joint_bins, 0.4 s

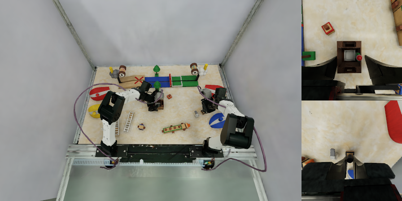R joints -13 81 43 -28 -17 -34, 285 -339 45, 44 20 -87, 40 -92 -1, 17. L joints -31 117 73 -18 41 48, 336 4 26, -3 -75 -66, -100 0 4, 89. Camera -156 12 972, 49 4 -87, 1 -100 -4

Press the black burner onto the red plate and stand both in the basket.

152 126 163 97 137 149 0 139 105 129 101 128 135 255
